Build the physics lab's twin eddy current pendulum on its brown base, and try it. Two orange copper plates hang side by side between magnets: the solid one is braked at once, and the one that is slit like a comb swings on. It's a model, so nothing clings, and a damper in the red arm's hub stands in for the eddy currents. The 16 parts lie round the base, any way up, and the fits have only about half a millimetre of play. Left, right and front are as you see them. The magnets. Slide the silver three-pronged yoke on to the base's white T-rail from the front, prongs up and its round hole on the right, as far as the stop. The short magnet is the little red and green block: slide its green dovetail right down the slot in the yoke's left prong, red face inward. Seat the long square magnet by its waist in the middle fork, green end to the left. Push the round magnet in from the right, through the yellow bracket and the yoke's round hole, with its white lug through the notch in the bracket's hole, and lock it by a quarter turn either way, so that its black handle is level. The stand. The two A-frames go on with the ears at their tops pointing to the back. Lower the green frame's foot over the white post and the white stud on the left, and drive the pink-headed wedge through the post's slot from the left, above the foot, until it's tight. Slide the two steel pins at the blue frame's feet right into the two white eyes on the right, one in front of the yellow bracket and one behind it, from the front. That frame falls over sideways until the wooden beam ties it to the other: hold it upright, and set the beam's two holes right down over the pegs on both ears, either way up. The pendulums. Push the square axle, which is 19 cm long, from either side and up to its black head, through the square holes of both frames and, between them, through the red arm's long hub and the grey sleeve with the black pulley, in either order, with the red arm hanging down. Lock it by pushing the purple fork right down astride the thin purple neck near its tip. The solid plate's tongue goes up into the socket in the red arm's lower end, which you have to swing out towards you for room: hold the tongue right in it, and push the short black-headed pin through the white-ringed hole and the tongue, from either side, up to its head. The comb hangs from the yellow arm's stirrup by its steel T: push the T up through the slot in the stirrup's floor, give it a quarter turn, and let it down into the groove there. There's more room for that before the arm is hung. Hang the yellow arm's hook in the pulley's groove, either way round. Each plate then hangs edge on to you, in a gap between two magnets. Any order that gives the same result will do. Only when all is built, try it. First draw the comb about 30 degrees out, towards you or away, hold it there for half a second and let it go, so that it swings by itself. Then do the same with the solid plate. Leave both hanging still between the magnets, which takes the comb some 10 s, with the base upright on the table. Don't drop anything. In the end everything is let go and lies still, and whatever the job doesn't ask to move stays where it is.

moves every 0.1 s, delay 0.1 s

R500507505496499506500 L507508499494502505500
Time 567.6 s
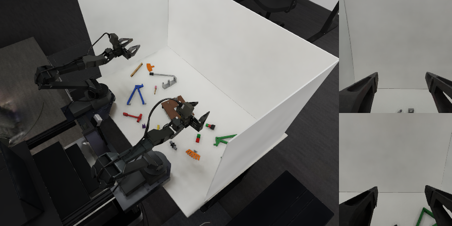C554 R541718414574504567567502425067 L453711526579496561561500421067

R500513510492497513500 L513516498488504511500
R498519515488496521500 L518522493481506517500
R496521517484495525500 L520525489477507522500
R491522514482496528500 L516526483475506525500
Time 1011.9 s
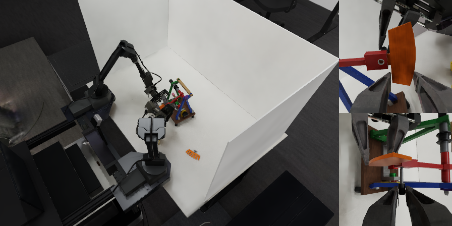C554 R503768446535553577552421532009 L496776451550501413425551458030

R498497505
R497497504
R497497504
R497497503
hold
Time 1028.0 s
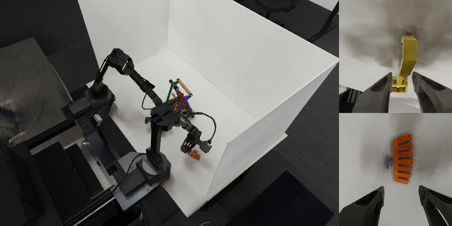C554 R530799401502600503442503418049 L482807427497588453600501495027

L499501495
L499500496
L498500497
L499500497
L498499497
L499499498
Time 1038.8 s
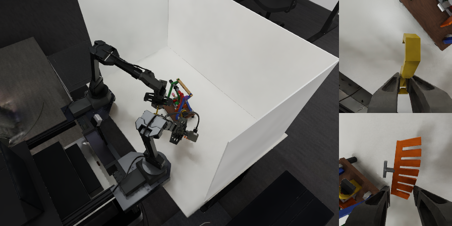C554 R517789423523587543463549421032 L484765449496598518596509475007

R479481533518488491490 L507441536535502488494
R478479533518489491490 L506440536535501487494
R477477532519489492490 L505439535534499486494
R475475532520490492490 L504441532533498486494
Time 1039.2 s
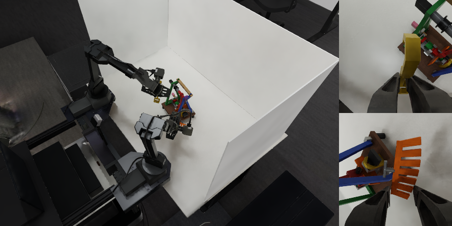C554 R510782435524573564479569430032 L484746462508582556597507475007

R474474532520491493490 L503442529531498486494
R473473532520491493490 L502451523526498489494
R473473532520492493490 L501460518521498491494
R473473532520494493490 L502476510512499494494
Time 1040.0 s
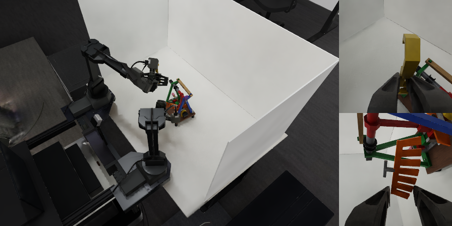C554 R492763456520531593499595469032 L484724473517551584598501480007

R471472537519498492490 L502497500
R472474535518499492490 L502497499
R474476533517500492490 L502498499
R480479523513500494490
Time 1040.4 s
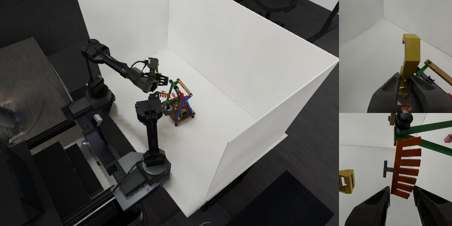C554 R483755468520508598507599490032 L485724473518551584598500480007

R486480515508500496490
R493480508504500498490
R495479505
R496483503
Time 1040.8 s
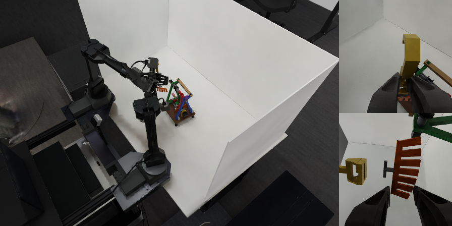C554 R479750472521500598511599498032 L485723473518550584598499480007

R496488503
R495493503
R495494503
R496494503
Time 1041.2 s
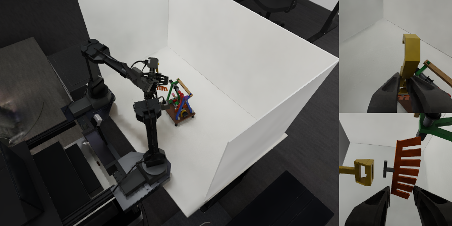C554 R479747472521500598511599498032 L485723473518550584598499480007

R496494503
R496495502
R498497502
R498498501
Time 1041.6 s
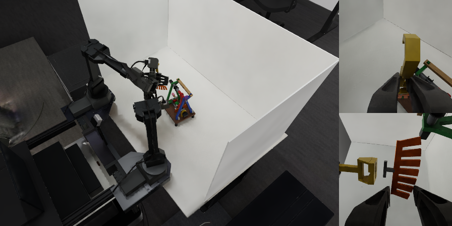C554 R478746473520499598511599499032 L485723473518550585598499480007

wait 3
R500498501
R499496502
R498494503501499500490
R498495504
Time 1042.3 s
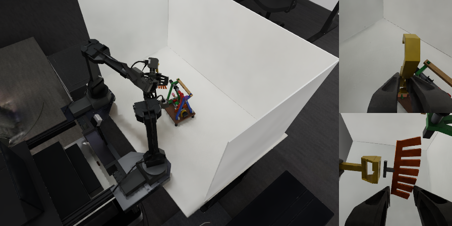C554 R478745473520498598512599500032 L485723473518550585598499480007

R499497503
hold
hold
hold
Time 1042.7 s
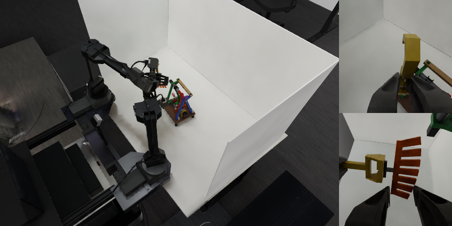C554 R477744474519497598512599500032 L485723473518550585598499480007

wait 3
R501501500
R502501500500499501490
R502501500
R501502499
R500502499
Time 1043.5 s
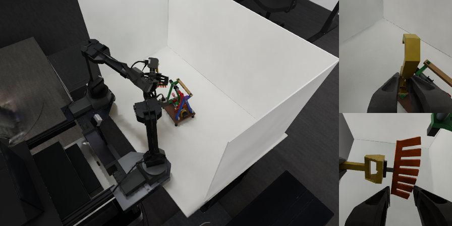C554 R477744474518497598512599501032 L485723473518550585598499480007

hold
hold
hold
hold
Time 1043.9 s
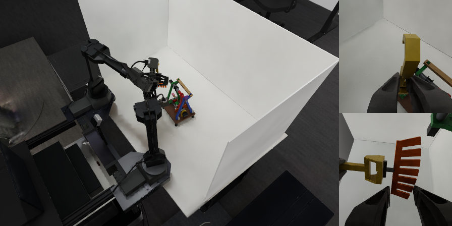C554 R477744474518497598511599501032 L485723473518550585598499480007

R500501499
R501500499499500499490
R501498500
R501497500
R501496500
R501496500
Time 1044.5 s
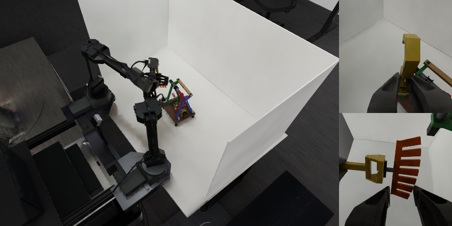C554 R477744474518498598511599500032 L485723473518550585598499480007

R501496500
R501497500
hold
hold
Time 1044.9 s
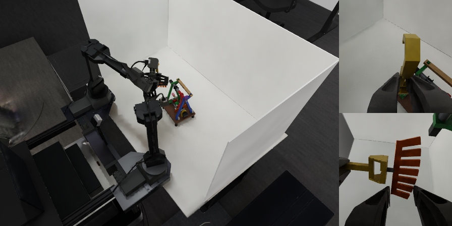C554 R477743474518498598511599500032 L485723473518550585598499480007

hold
hold
R500498501
R500496501
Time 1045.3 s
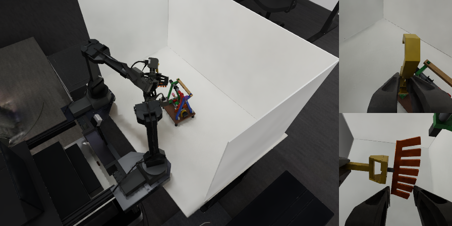C554 R477743474518498598512599500032 L485723473518550585598499480007

R500494501
R500492501
R500494501
R500495501
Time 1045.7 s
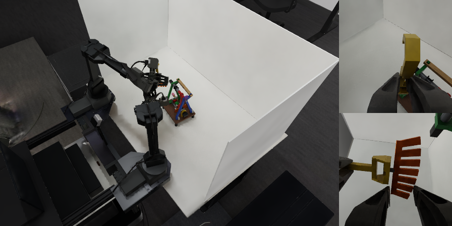C554 R477741473518499598512599499032 L485723473518550585598499480007

R500496502
R500497502
R500497502
R500497502
R500498501
R500498501
R500498501
hold
hold
hold
hold
R500499500
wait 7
R500500499500495501490 L500500500500505500494
R500500498500490501490 L500500500500510500494
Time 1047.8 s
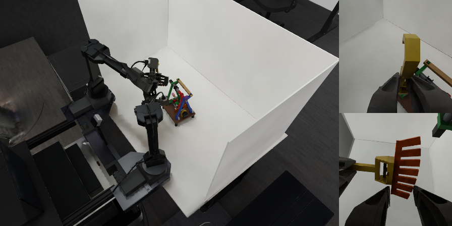C554 R478740474517498599512599500032 L485723473518550585598499480007

R499500496500486500490 L499501500500514500494
R499501495500485500490 L499502498500516501494
R499501494500485499490 L499503498501516501494
R499502494499485499490 L499503497501516501494
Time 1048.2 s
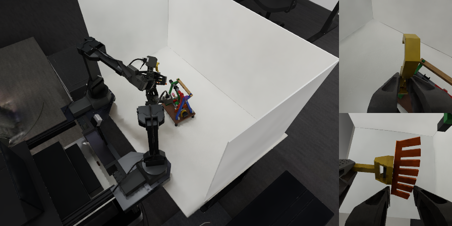C554 R478740473502498600511599502032 L485723474530550581594498466007

R499502494499485499490 L499503498501516501494
R499502494499485500490 L499504497501516501494
R499502495499491500490 L499504497501511501494
R499502496500496500490 L499503497501506501494
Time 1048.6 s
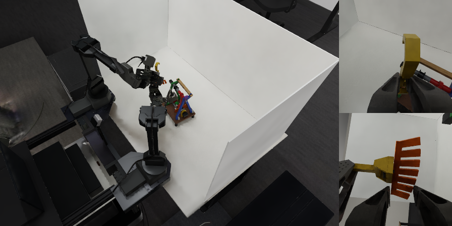C554 R478740472485498599511599503032 L485723474543550575587498451007

R499502497 L499503497501503501494
R499502498 L500503497501503501494
R500502498 L499504498501502502494
R499503498 L499504498501502502494
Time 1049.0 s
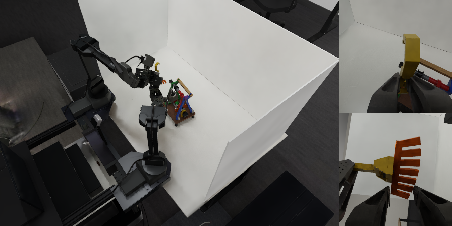C554 R478740472483498599512599504032 L485722474545550574586498449007

R499502499 L499504498
L500502499
hold
hold
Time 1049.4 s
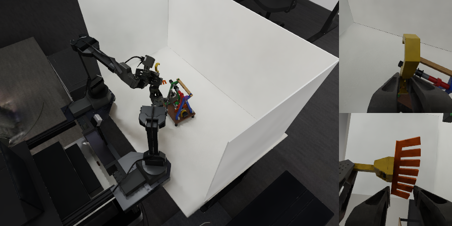C554 R478740471483498599511599504032 L485723473546550573585499448007

hold
hold
R501500498499494500490 L500501500500506500494
R500500497499487499490 L500500500500513500494
R502499496500483498490 L500499500500517499494
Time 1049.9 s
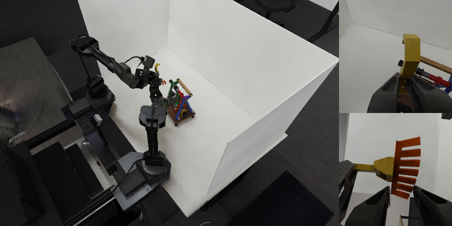C554 R477741471479499598509600503032 L485724473548550571583500444007

R502497497501482498490 L500497501500517498494
R502497498501482498490 L501497501500517498494
R503497498501482498490 L501497502500517499494
R504497498501482498490 L502497501500518499494
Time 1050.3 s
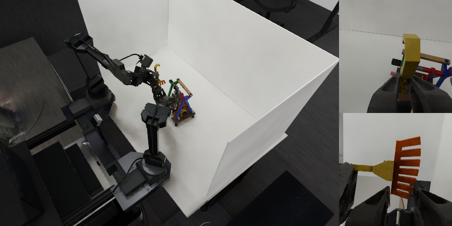C554 R477741469458499591508600504032 L485724473562551559569500428007

R505497498501482498490 L501497501499518498494
R504497500501489498490 L501498501499511498494
R503497501502495498490 L501498501500505498494
R502498502 L501498501
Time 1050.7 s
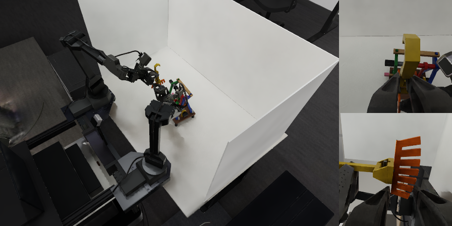C554 R478741468443500582508599506032 L486724473572551547555499417007

R502497503 L501498501
R502497503 L501498502
R502498502 L501497502
R502498502 L501498501
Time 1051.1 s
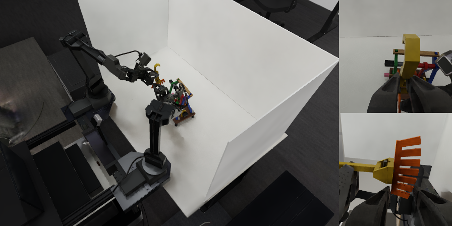C554 R478741468442499582508599507032 L486723473573550547554499416007

R502498502
R502499501
hold
hold
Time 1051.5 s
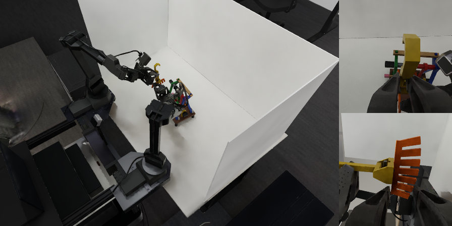C554 R479740468442499582509599507032 L486723473573549547554499416007

R501501501
R500502500
R500504500500502501490
R500505500
R499505499
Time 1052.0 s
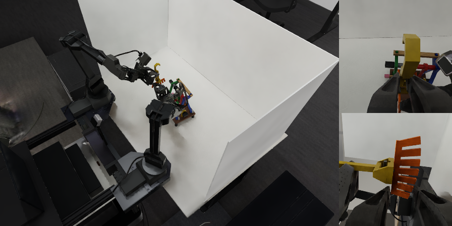C554 R479740468443499582510599509032 L486723473573549547554499416007

R499504498
R499504498
R500505498
R500504498
R500504498
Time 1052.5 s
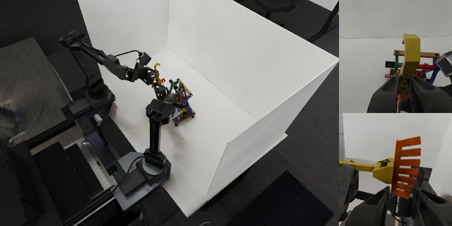C554 R479741469443498582509599509032 L486723473573550547555499416007

R500503499
R500503499
R500502499
hold
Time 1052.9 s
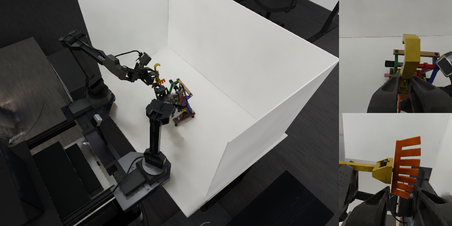C554 R479741468444498583508599508032 L486724473573550547554499416007

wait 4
R500500500
R500501500
R501501500501501500490
R501501500500500500490
R501500499500499499490
R500500499
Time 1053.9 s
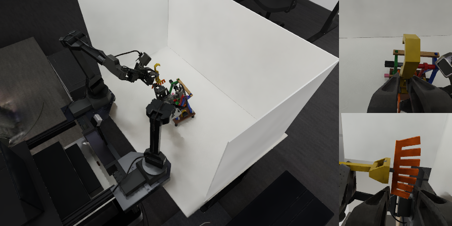C554 R479742468444499583509599508032 L486723473573550547554499416007

R500500500499500500490
hold
R500500502500501501490
R500500501
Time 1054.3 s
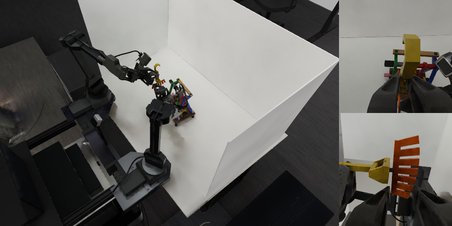C554 R479742468444499583508599507031 L486723473573550547554499416007

R500500500501500500490
hold
hold
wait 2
R500501500500500499514
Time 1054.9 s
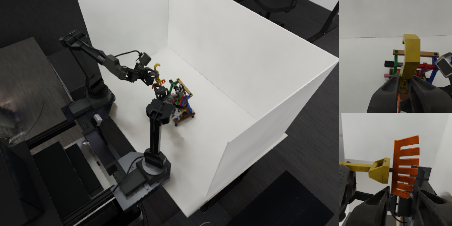C554 R479742468444498583508599508031 L486723473573550547554499416007

R500501500500500500513
R500501500500500500511
hold
hold
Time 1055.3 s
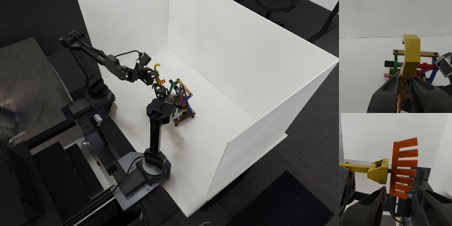C554 R479742468444499583508599507042 L486723473573550547554499416007

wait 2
R502499494
R507500489
R510499486
R510497486
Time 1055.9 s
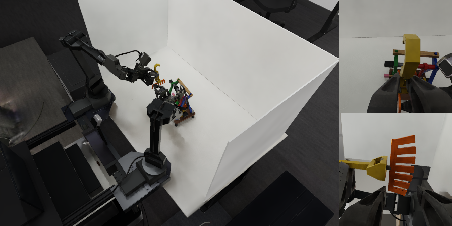C554 R480743466444499583508599507042 L486723473573550547554499416007

R507497488
R505497490
R505498492
R505497492
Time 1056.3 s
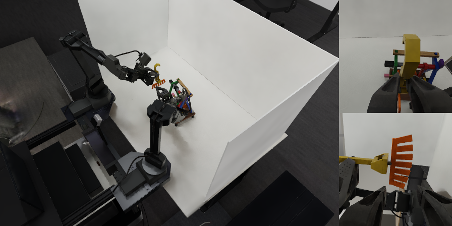C554 R483743462444499583509599508042 L486723473573550547554499416007

R505498492
R505498493
R503498495
R501497497
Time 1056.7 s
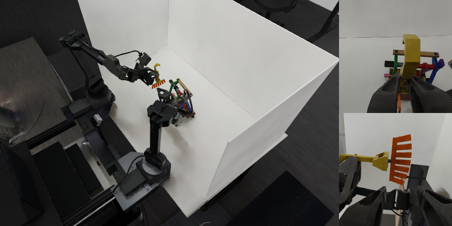C554 R485743460444499583509599508042 L486723473573550547554499416007

R500498499
R500498499
R500498499
R501497499
R501498499
hold
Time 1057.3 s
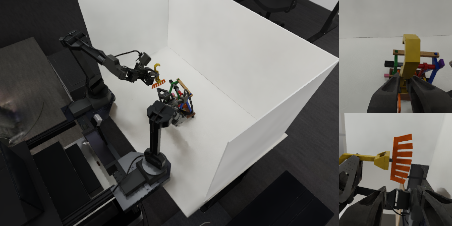C554 R485742459444498583508599508042 L486723473573550547554499416007

hold
hold
R496499499501504495512
R491499498503508490512
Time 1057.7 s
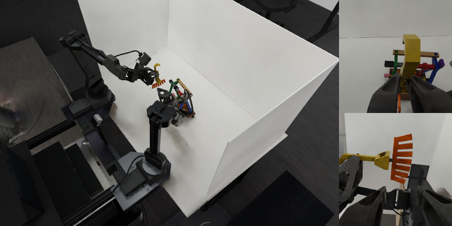C554 R485742459444499583509599508045 L486723473573550547554499416007

R492498498504514482507
R493499498505517478500
R503498498504520474500
R512497498502522474500
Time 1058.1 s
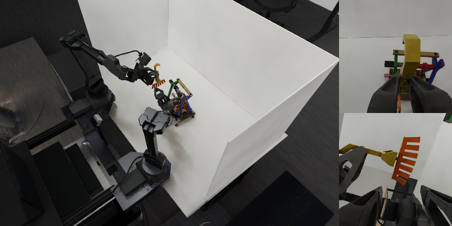C554 R484741458460504591533594511054 L486723473573550547554499416007

R523495498500523473500
R530495498498523474500
R537495497494523474500 L502511499
R541496496490523475500 L503522497
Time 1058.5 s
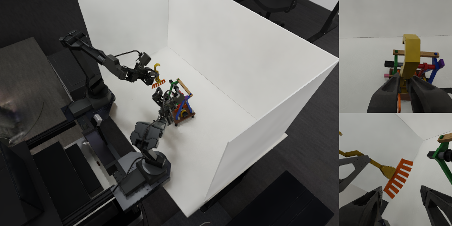C554 R492738457489511599565576499054 L486723473573550547554499416007

R544496495485521478500 L504537496500501502494
R545495494482520480500 L505547496501501503494
R540497493477514484500 L505551495502502502494
R532498493474510490500 L505552496502502502494
